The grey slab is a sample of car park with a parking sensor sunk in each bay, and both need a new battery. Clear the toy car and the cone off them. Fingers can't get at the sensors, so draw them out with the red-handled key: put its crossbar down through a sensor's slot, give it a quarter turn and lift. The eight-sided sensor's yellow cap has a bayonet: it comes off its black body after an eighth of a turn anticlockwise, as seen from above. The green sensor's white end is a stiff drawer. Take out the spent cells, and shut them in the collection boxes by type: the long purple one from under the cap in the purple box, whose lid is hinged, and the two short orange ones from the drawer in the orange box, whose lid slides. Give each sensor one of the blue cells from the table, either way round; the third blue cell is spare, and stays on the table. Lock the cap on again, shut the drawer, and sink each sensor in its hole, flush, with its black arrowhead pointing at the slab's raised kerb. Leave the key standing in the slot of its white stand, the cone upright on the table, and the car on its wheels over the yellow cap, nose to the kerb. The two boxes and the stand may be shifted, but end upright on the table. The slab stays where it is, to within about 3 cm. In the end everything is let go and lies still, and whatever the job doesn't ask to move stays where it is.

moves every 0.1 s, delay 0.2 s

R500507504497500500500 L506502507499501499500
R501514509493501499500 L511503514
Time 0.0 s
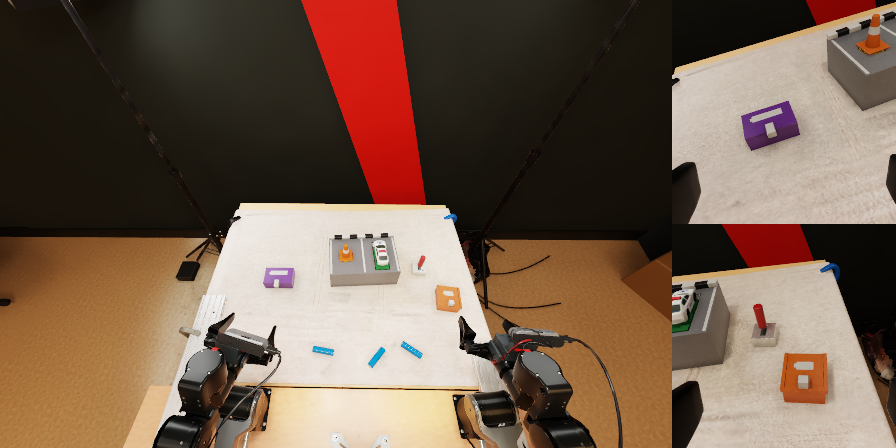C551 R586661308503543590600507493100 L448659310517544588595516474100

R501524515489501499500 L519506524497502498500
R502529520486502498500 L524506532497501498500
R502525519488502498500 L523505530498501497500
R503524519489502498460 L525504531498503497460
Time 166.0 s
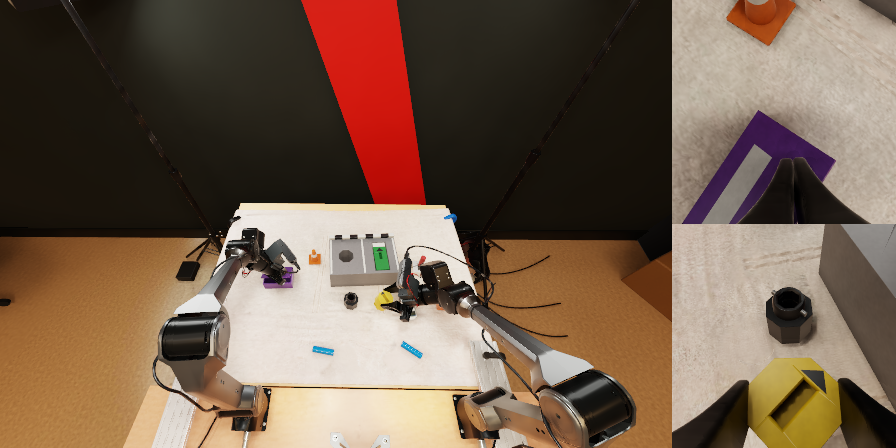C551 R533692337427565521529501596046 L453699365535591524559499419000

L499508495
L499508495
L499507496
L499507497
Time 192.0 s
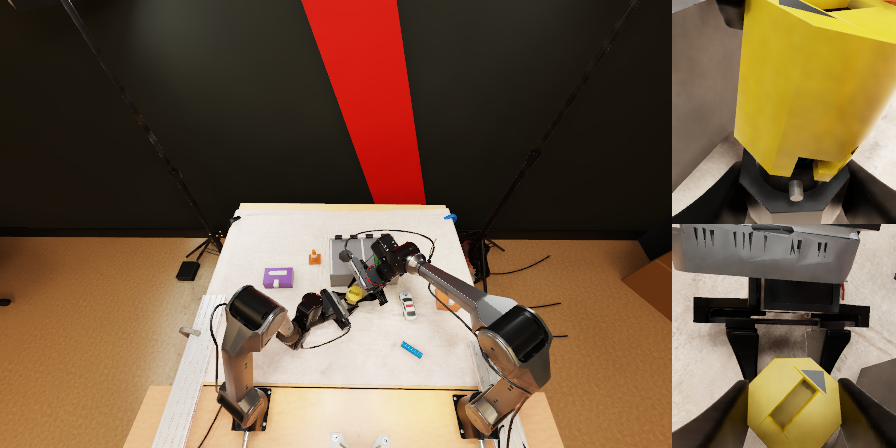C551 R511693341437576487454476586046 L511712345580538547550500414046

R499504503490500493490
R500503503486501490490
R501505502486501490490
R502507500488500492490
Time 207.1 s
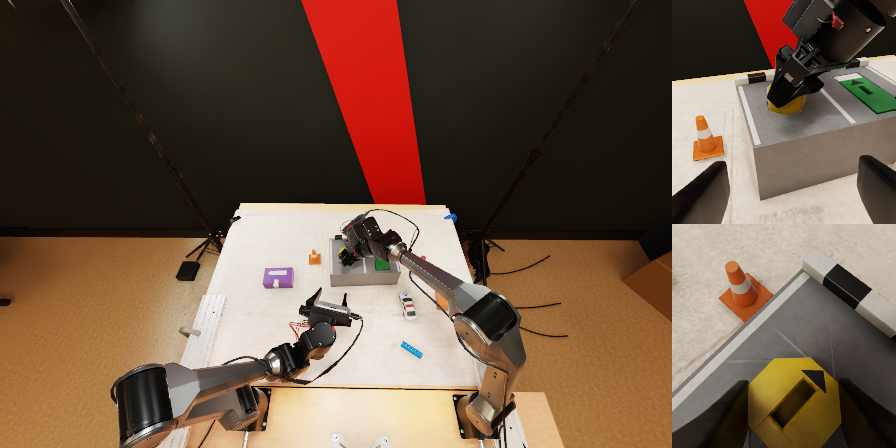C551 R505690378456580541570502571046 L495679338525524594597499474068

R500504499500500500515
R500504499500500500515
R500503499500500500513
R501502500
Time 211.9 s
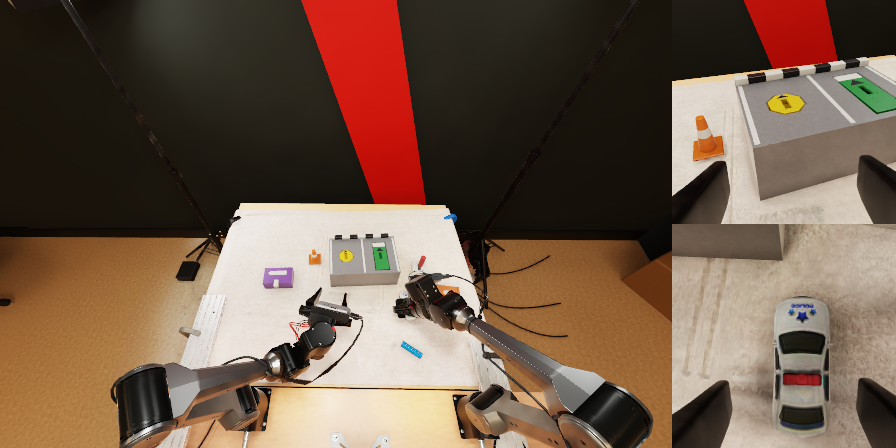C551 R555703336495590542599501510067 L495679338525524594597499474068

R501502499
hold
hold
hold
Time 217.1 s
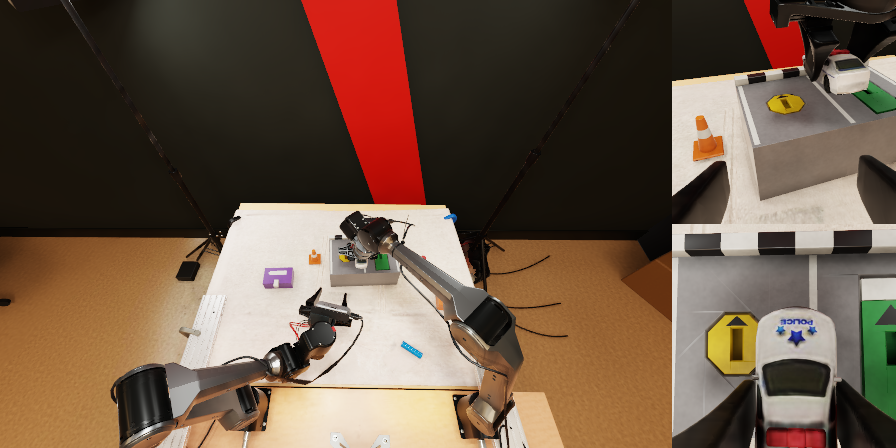C551 R516682372498592540600501504040 L495679338525524594597499474068

R477502516
R481501512
R487504506
R492505503
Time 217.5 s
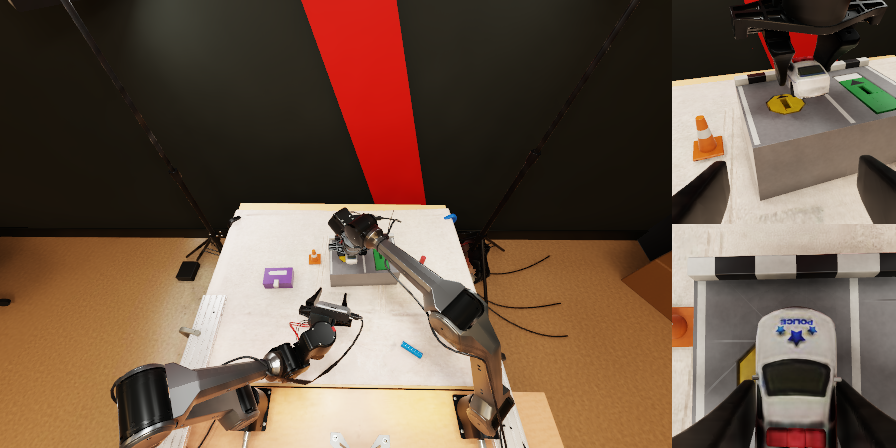C551 R510684377498592539600501503040 L495679338525524594597499474068

R495506503
R495505503
R496505503
R497506502
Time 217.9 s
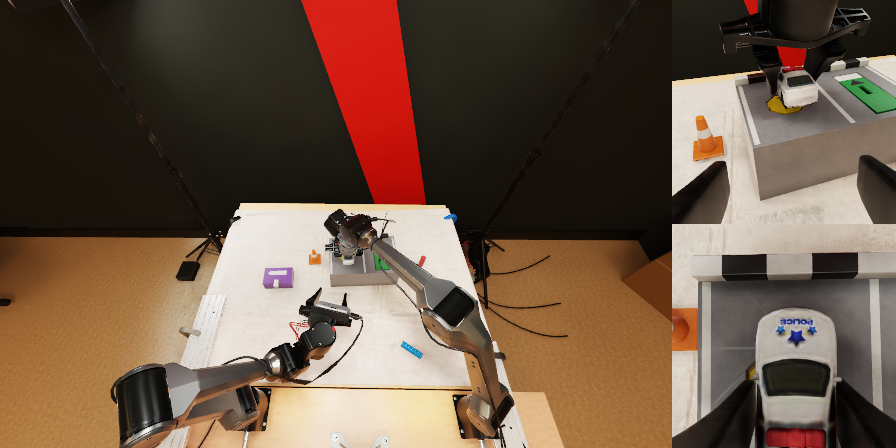C551 R507688378499592538600500503040 L495679338525524594597499474068

R497506501
R497505501
R497504501
R497501501
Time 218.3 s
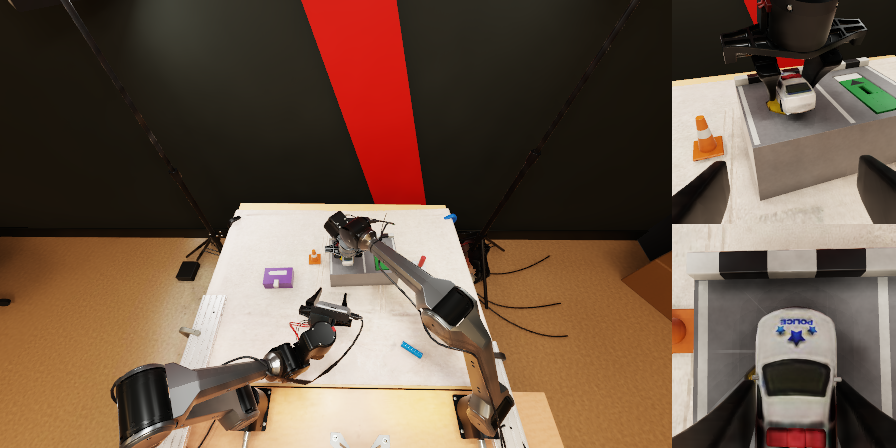C551 R507690378499592539600500503040 L495679338525524594597499474068

R497499501
R498499501
R498499500
R498499500
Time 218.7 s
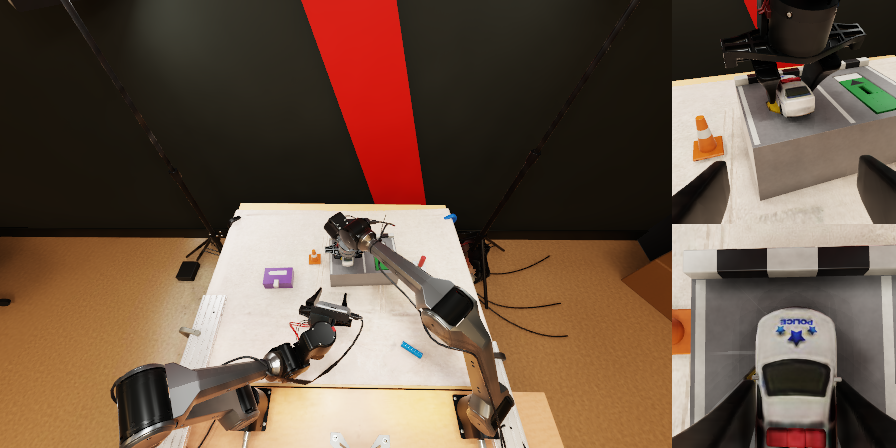C551 R507691379499592539600500503040 L495679338525524594597499474068

R498499500
R498499499
hold
hold
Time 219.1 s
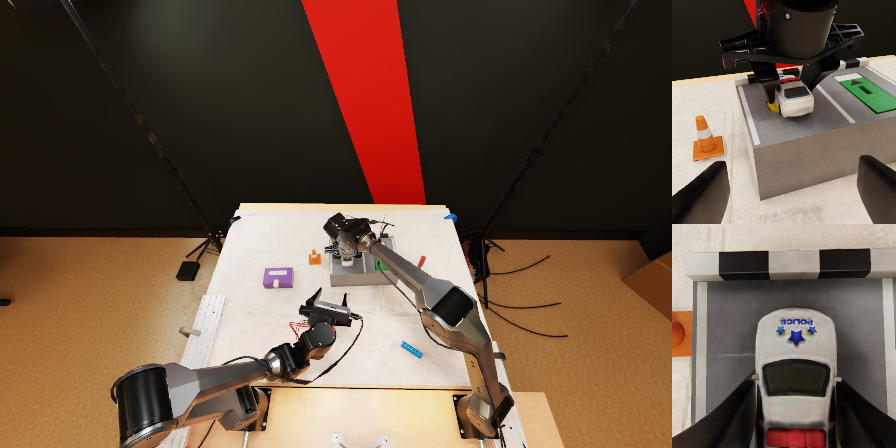C551 R506691379499592540600500503040 L495679338525524594597499474068

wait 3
R500499500500500501524
R500499500500500501524
R500499500500500500520
R500498501
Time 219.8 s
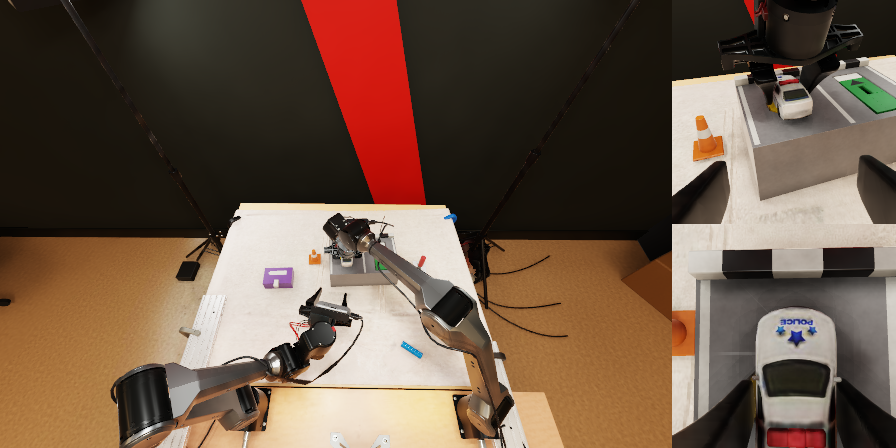C551 R506692379499592540600500503051 L495679338525524594597499474068

R500497501
R500497501
R500498501
R500490497
R501482493
R503474489501496501500
R505468486501491500500
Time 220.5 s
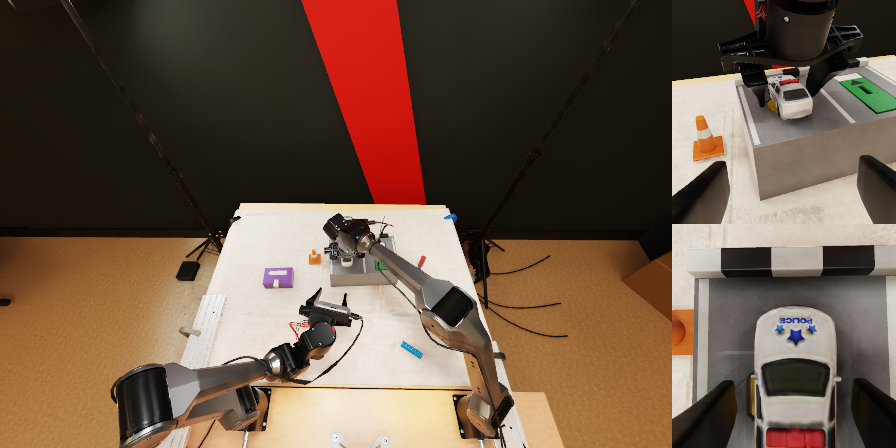C551 R506691378499592540600499503062 L495679338525524594597499474068

R509469482501484500500
R512475478500479499500
R513488479499480498500
R510497485500485499500
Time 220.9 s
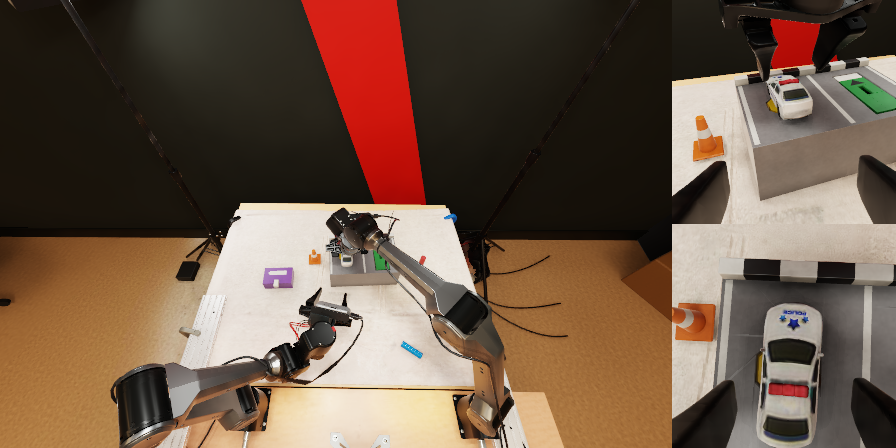C551 R508680374494591542599501513062 L495679338525524594597499474068

R509502491500490500500
R508504493500493500500
R507503494500494500500
R507502494500494500500
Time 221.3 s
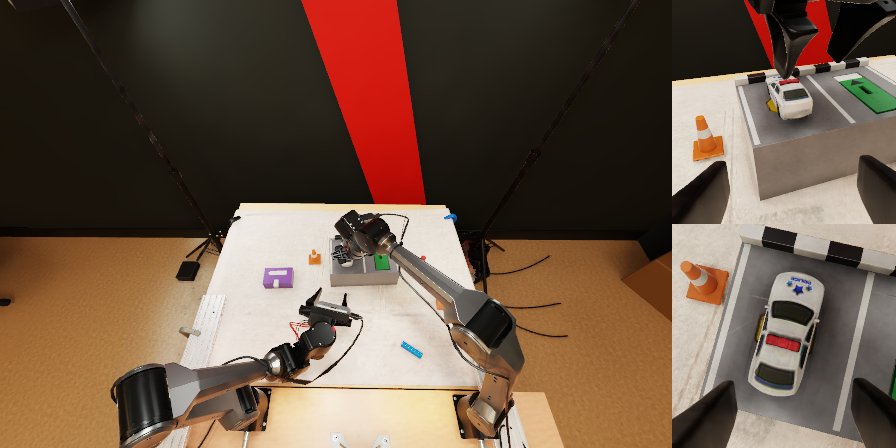C551 R510678368488591540596500529062 L495679338525524594597499474068

R506502496500495500500
R505502497500495500500
R505502497500496501500
R504502498499497501500
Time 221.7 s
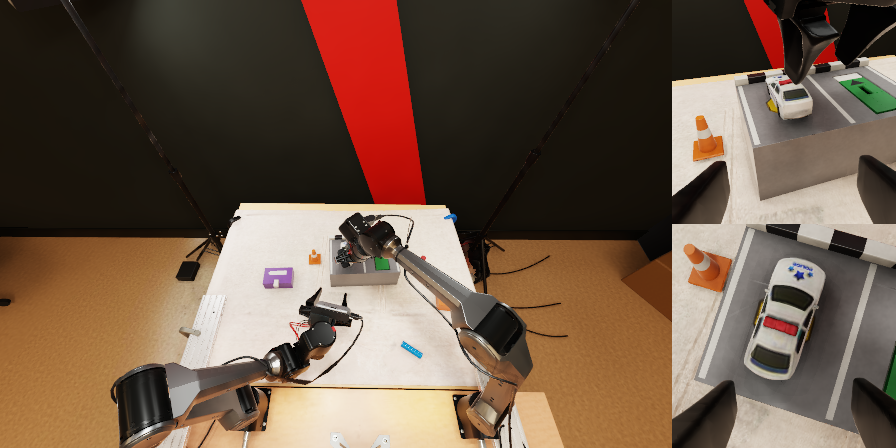C551 R512678366486591539594500534062 L495679338525524594597499474068

R503502500
R502501501
R502501501
R502501501
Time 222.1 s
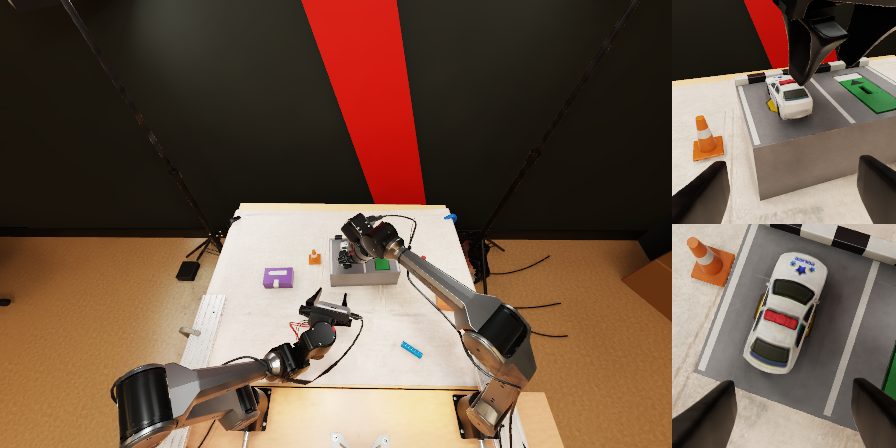C551 R512678365485591539593500536062 L495679338525524594597499474068

R502501501
R502501501
hold
hold
hold
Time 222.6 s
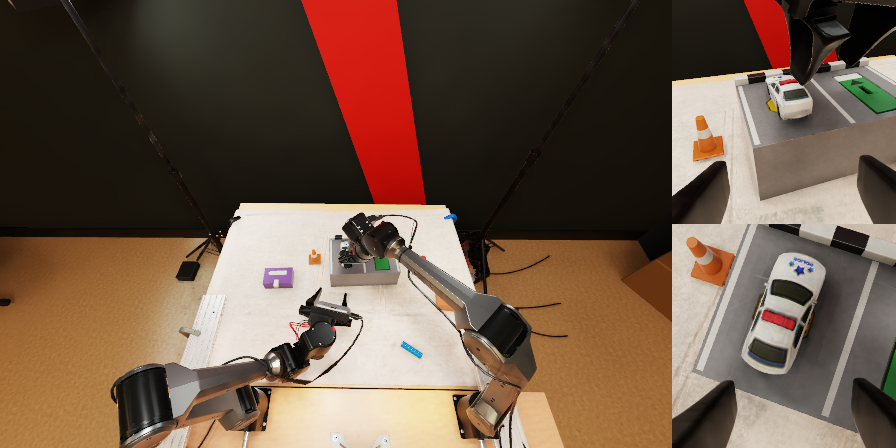C551 R513678366484591538593501537062 L495679338525524594597499474068

hold
hold
hold
hold
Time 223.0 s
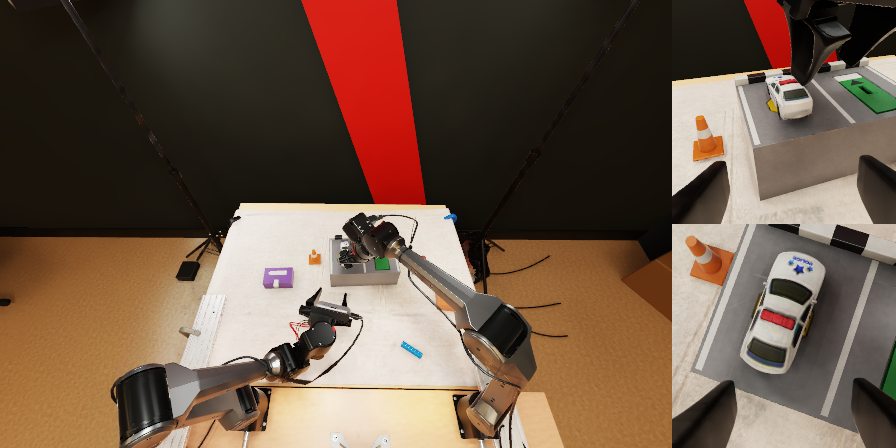C551 R513678366484591538593501537062 L495679338525524594597499474068

hold
hold
hold
hold
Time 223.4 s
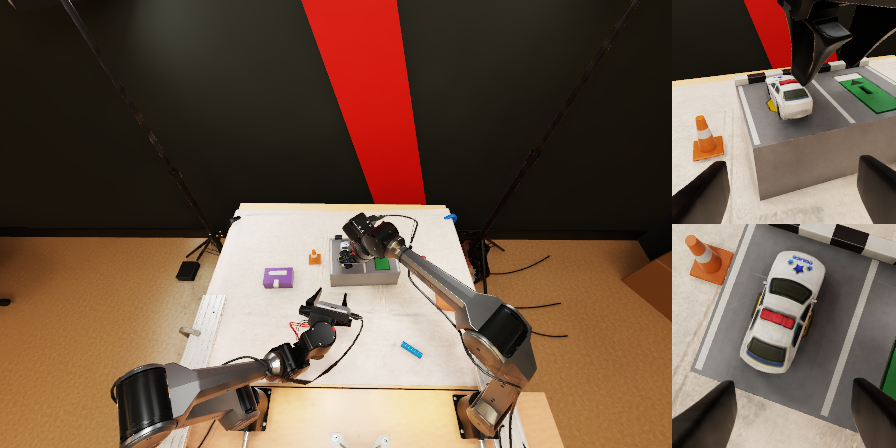C551 R513678366484591538593501537062 L495679338525524594597499474068

hold
hold
hold
hold
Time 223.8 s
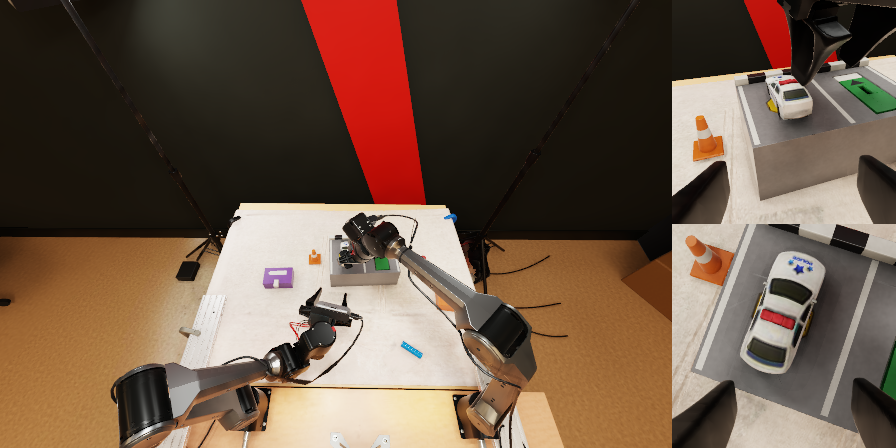C551 R513678366484591538593501537062 L495679338525524594597499474068

done
